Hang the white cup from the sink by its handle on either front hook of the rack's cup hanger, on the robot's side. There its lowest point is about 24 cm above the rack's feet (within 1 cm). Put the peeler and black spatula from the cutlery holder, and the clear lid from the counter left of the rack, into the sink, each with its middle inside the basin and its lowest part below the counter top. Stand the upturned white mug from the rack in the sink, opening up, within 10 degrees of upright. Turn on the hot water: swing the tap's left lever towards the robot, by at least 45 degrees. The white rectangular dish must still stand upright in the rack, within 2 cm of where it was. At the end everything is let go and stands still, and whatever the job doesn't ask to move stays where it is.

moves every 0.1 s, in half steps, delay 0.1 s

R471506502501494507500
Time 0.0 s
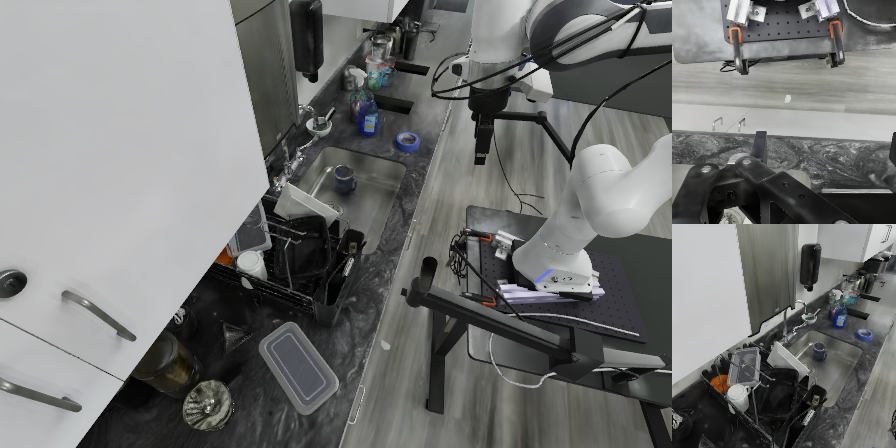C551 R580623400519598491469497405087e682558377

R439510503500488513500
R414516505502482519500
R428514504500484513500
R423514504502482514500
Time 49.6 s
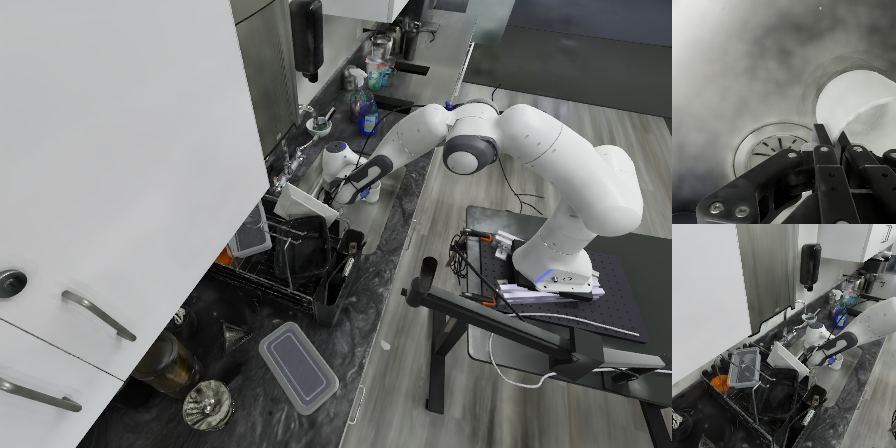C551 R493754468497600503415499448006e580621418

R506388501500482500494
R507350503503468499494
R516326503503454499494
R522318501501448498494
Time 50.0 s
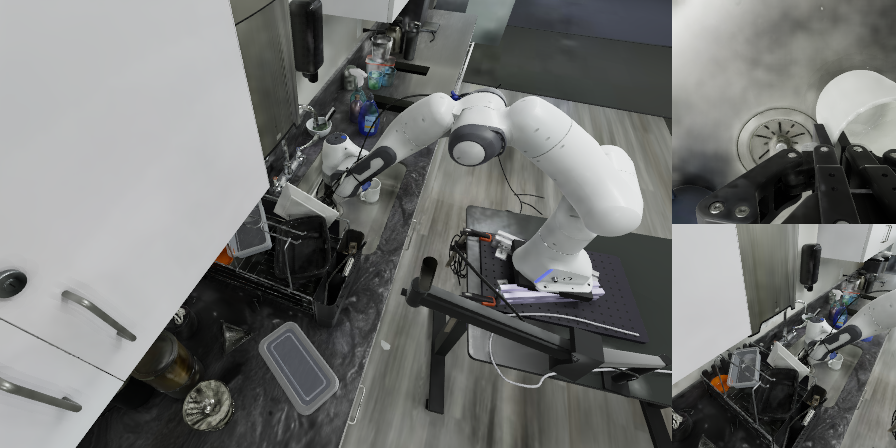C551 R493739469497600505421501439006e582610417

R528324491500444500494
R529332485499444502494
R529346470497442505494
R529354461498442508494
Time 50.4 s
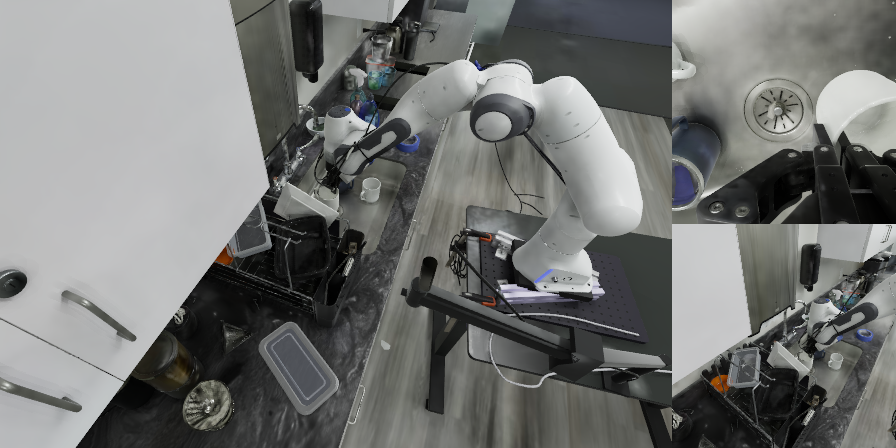C551 R495718469496600506437502422006e589594415

R529364447496442514494
R528370440496444518494
R524374434494444522494
R521378430495444524494
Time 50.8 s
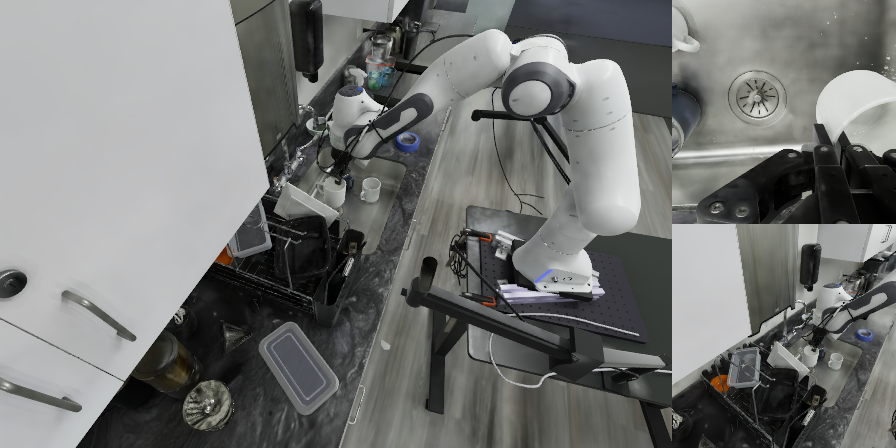C551 R500699460490599501464498407006e600578412

R517378429494446528494
R517380431495446531494
R516378432495446531494
R514378436497446531494
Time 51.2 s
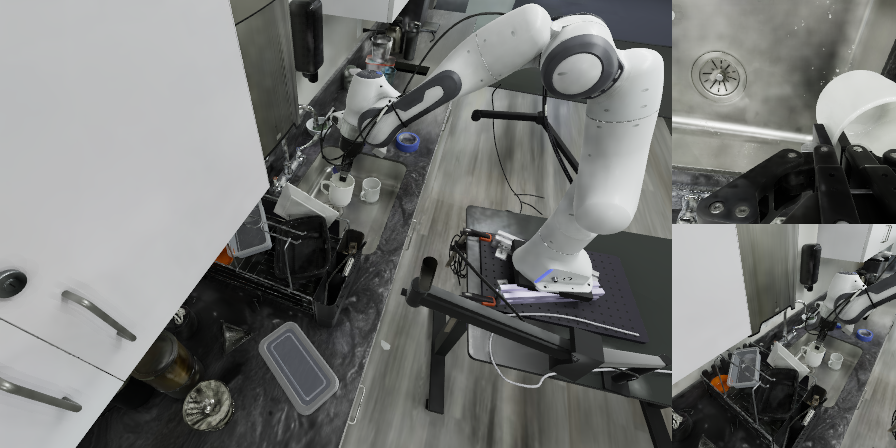C551 R503684447481598493491491401006e612568408

R511378437497448531494
R510378436495448531494
R505384432496448529494
R502388428494448528494
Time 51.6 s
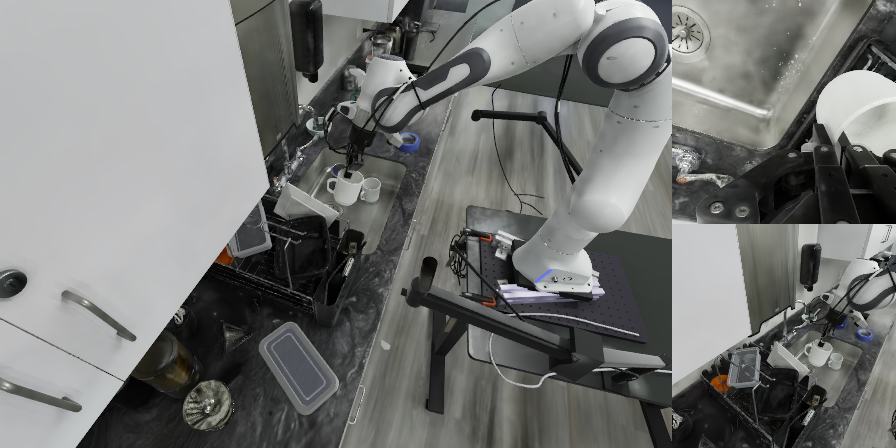C551 R505670436472594483518488402006e622561402

R493400424493448530494
R485408423491446529494
R476420423491448529494
R468430421491448529494
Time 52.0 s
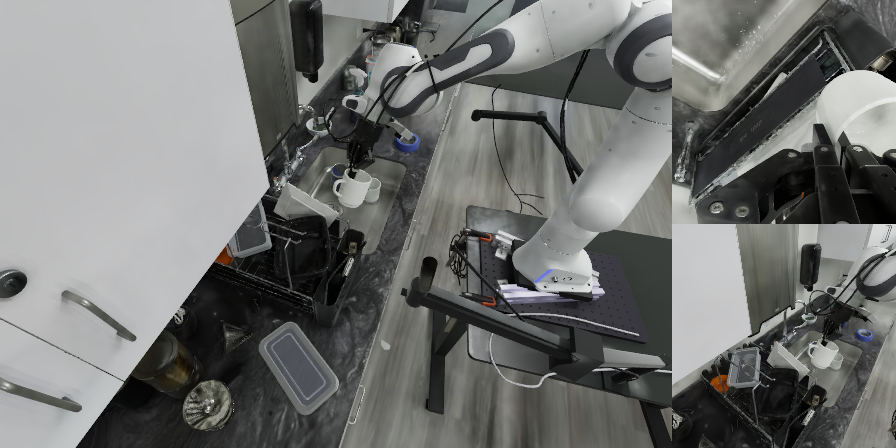C551 R506661424469591473540487409006e628557397

R468444446491462524494
R460450444491464524494
R452452441488462525494
R452454451489468524494
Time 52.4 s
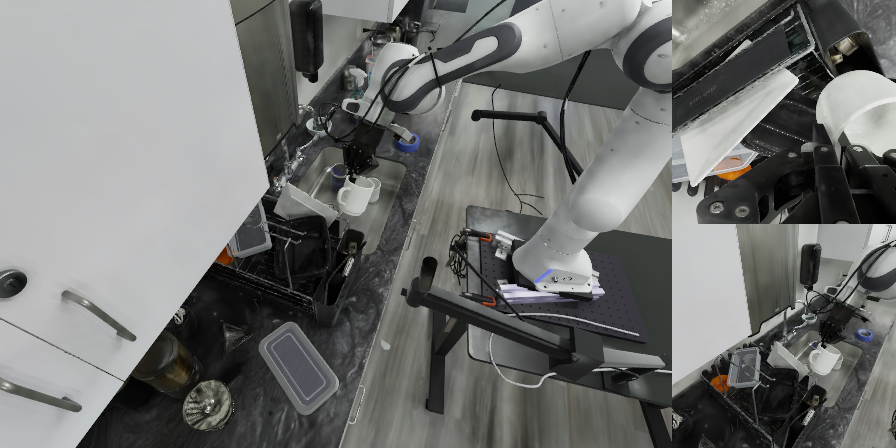C551 R505658411468587462561488422006e629557395

R443454443488464525494
R434454437486462526494
R433456445486466525494
R428458441486464525494
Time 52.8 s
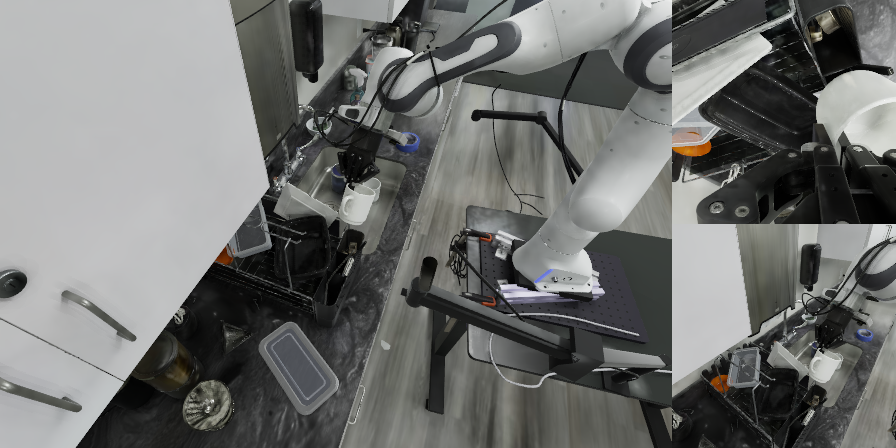C551 R503656401470583453574489434006e627557395

R425456433484460526494
R428458445485466524494
R425458439484466526494
R423458434483466527494
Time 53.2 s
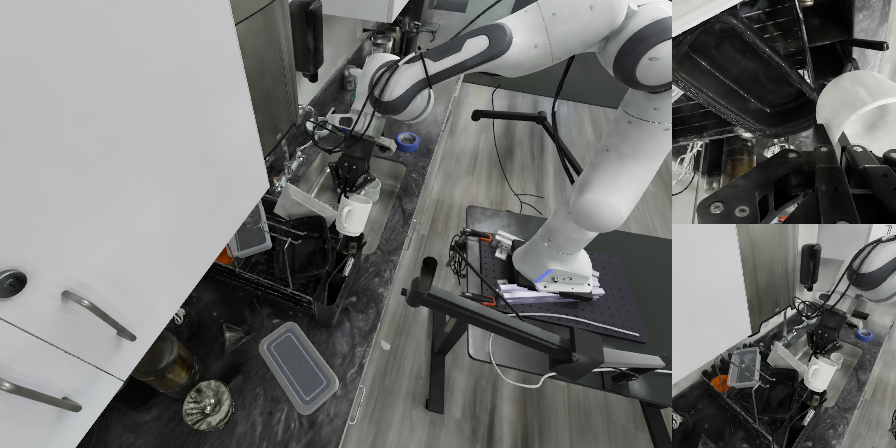C551 R499656390474580445585492448006e623559397

R428458447485472524494
R425462448486478520494
R424464454487482518494
R425466457488486516494
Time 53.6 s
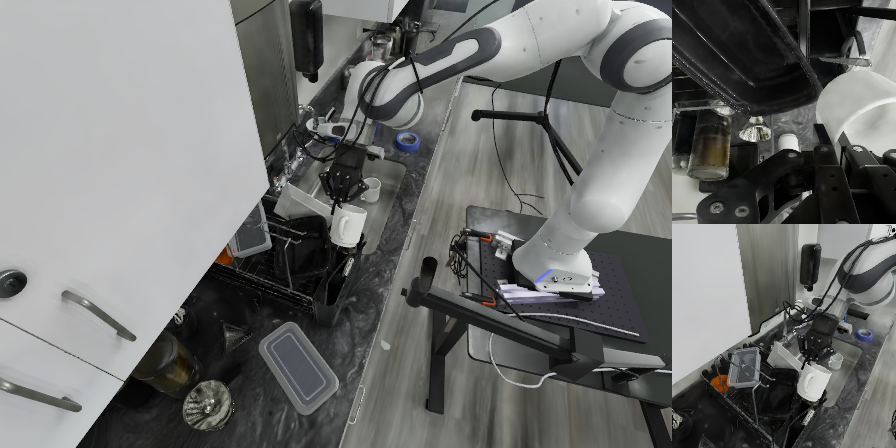C551 R495655382477577440591494458006e619561399

R434468472489490515494
R437470480490494513494
R439470485491496514494
R440470488491498514494
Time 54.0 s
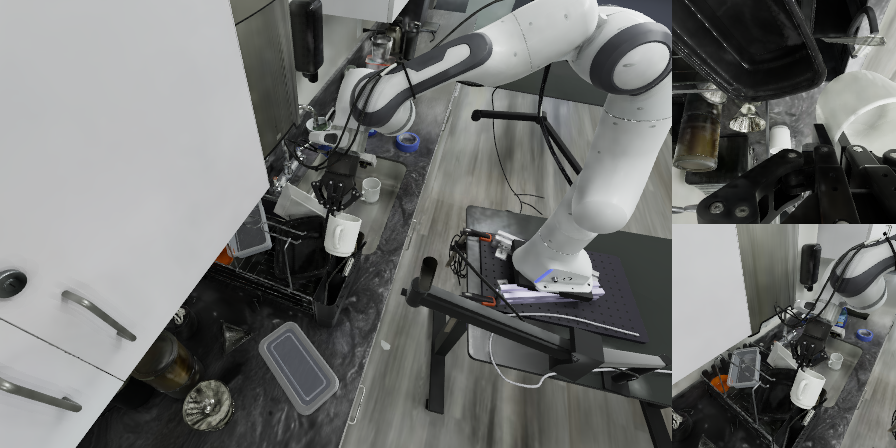C551 R491656375479575437593495463006e616563399

R440470488494498513494
R441470490494500513494
R440470492494500513494
R439472494496502514494
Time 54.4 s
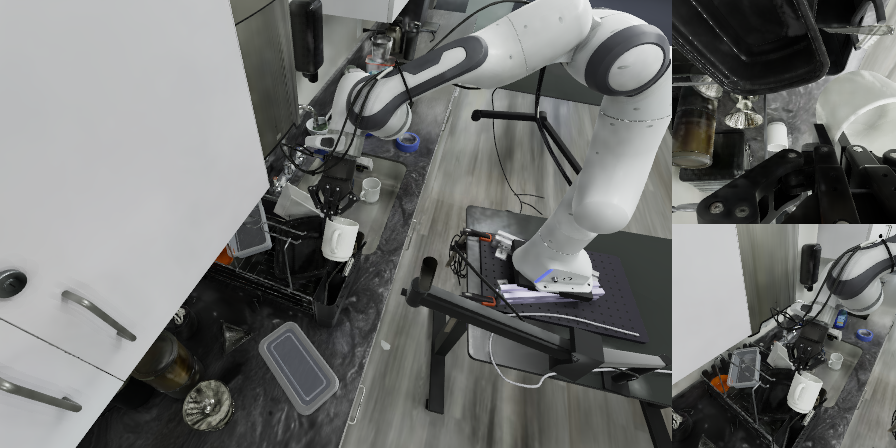C551 R490656372480574436593494464006e614564400

R438472496496502514494
R443472500497504512494
R446470504495504511494
R447470509495504511494
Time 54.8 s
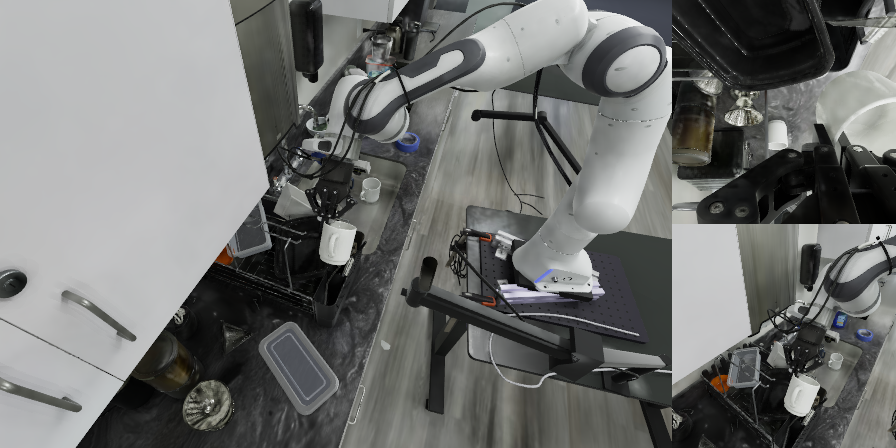C551 R489657370480574436593495465006e613564400

R448470511495504511494
R451468511495504511494
R451468511495504511494
R456470509496504509494
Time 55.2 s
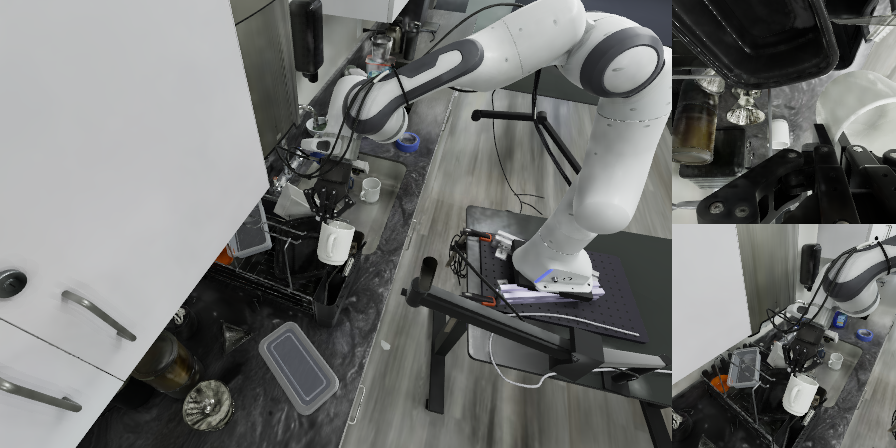C551 R486656371478574436593497464006e612565400

R467476505497502507494
R481484502
R491492500
hold
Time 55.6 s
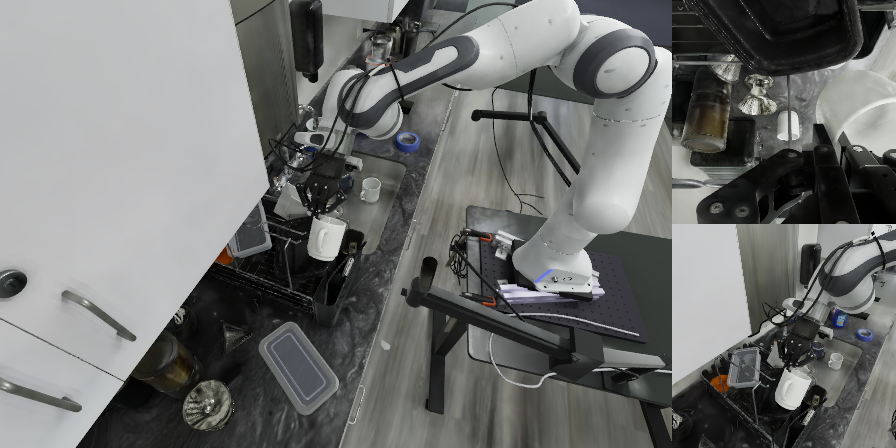C551 R482653371475572435593499463006e611566401

hold
R504500500
R504500500
R504500500
R506502501
R506502501
R506502501
R506502501
R506502501
R491502505499504497494
R477504511498508495494
R464504516495512491494
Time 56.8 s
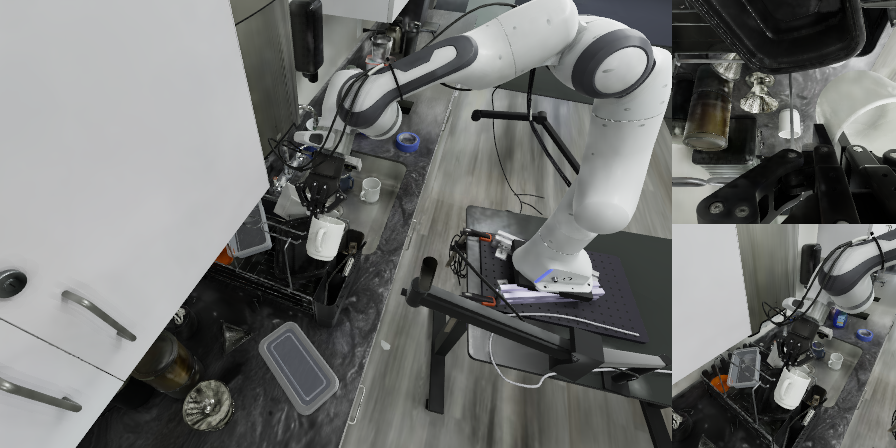C551 R482653372475572435593498463006e610567402

R451506519494516489494
R442510520493514490494
R441514519494510493494
R442518515494506495494
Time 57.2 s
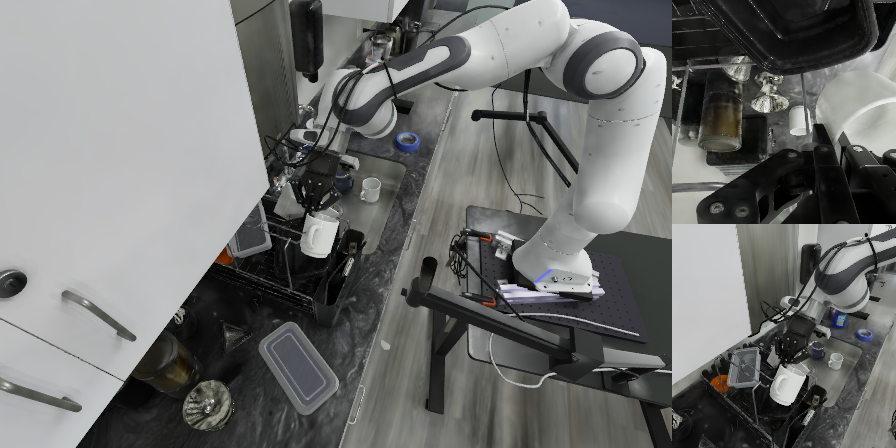C551 R477653374473570434590494457006e607569404

R446522512493504497494
R457518507495502496494
R464518501489502499494
R469516497484500501494
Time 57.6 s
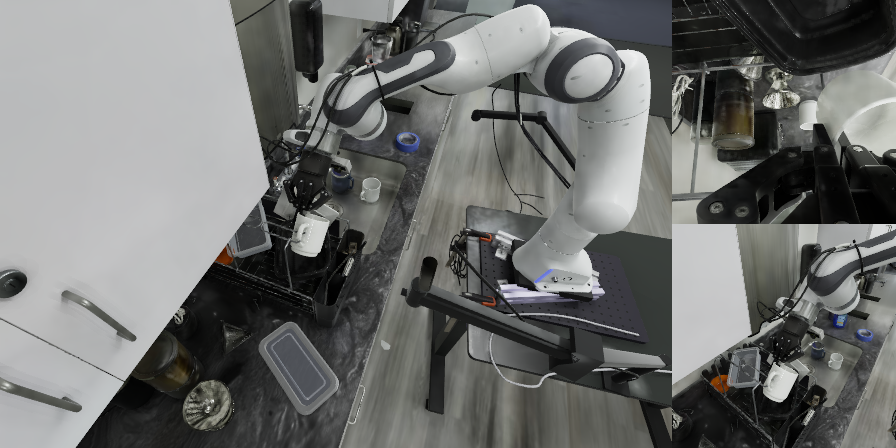C551 R472656376471567432589493456006e603573407

R474510495486500502494
R477510494482498505494
R477510494479498508494
R481508493481496507494
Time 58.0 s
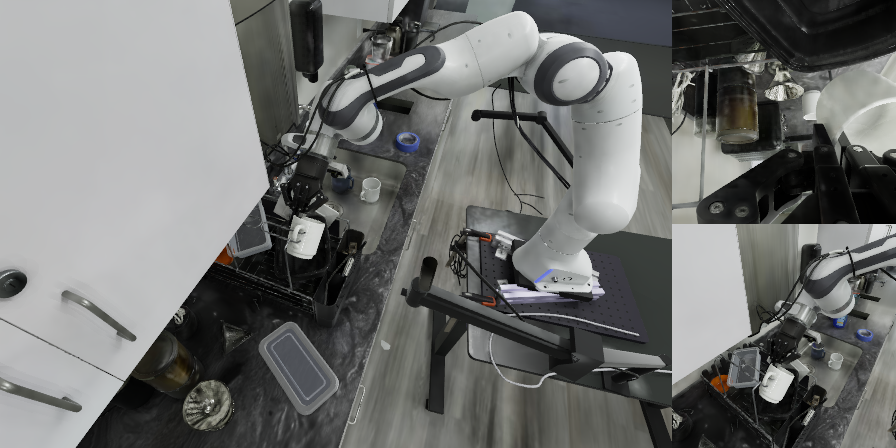C551 R469658375469561427589491455006e601576409

R481510493479496508494
R479510493476496509494
R482506492479496508494
R487504494485496504494
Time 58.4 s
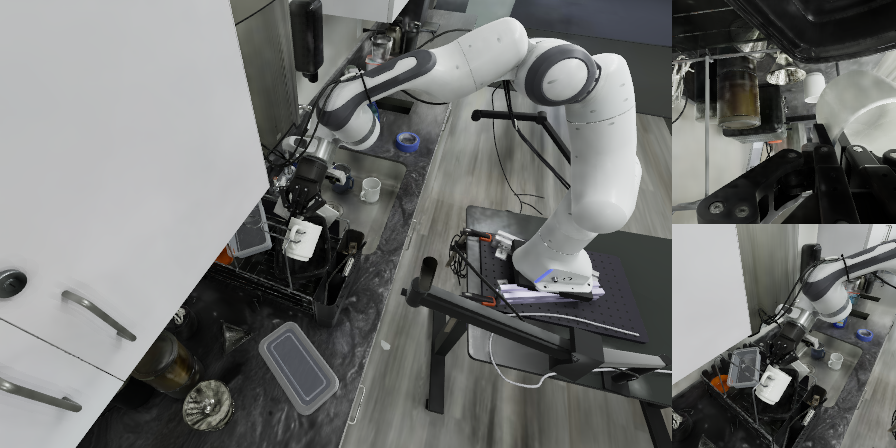C551 R467659375466553422589491455006e599579412

R492502494490494502494
R494500493493494501494
R495500491496494500494
R497500492496494500494
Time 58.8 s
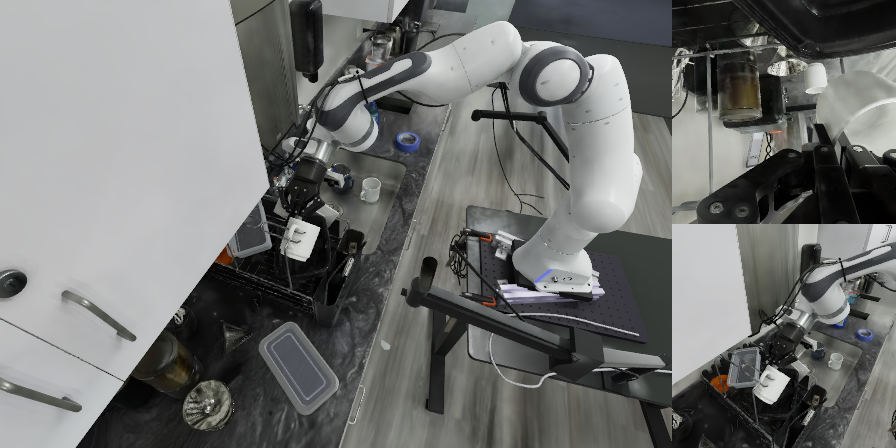C551 R467659375466550420589490456006e598580413

R496500494
R497502497
hold
hold
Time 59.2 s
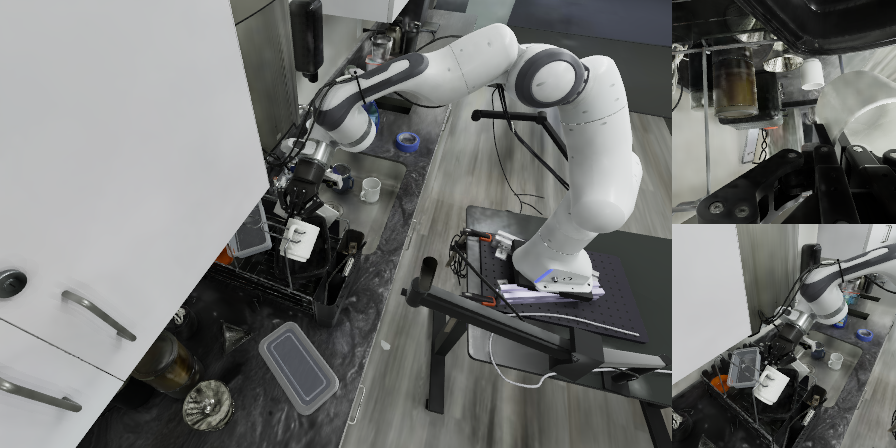C551 R466659374468548419590490458006e598582414

hold
hold
hold
hold
R503502499503500499528
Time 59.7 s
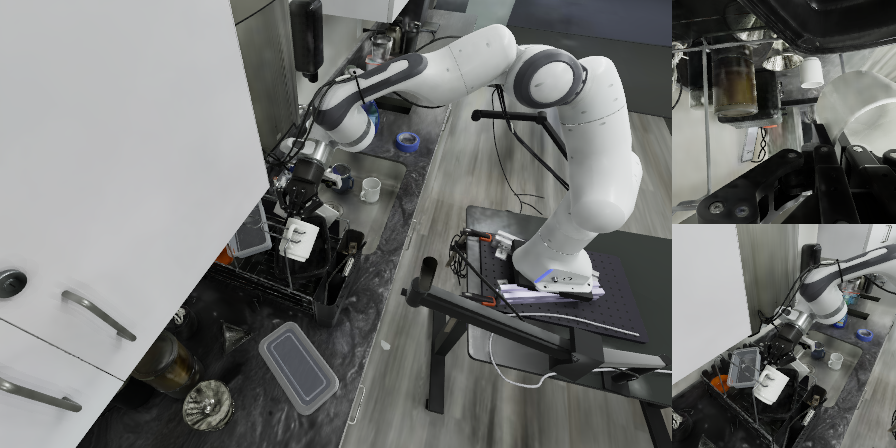C551 R466659375468548419590490458006e597582414

R503502497503500499528
R503502499503500499527
R504506502503502499517
R505508509501502498507
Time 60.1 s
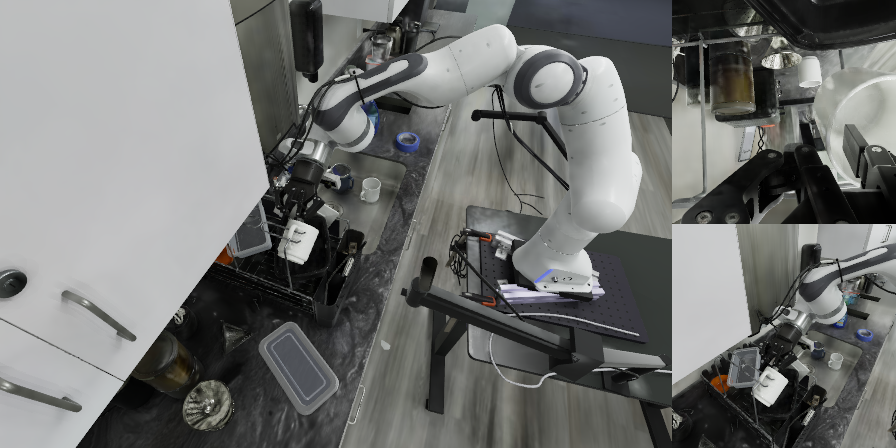C551 R466659373468548418591490459035e597582414

R504508511
R505506509
R504506506
R505504503
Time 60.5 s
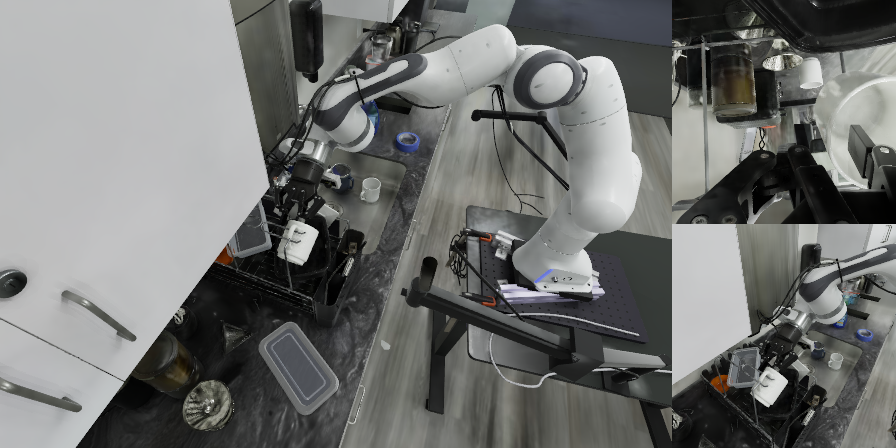C551 R466659374468549419591490459035e597582414

R504502502
R504502500
hold
R510484522
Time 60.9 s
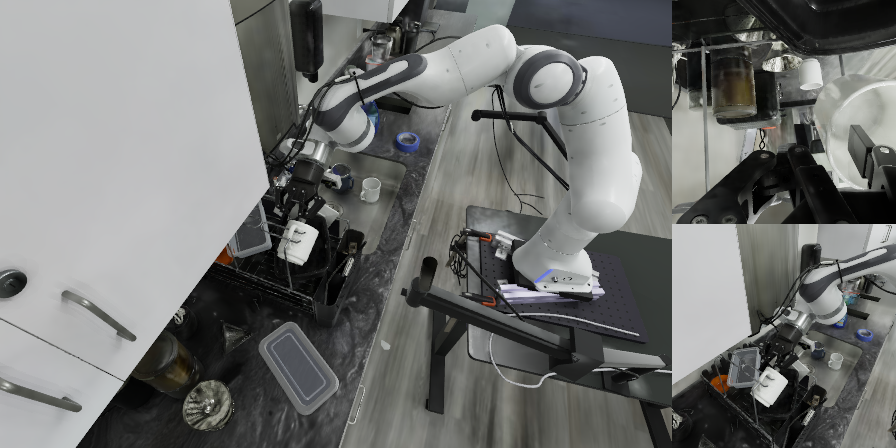C551 R466660374468549419590490459035e597582414

R517468543
R537464559503502499500
R555466563504502500500
R578486551508504502500
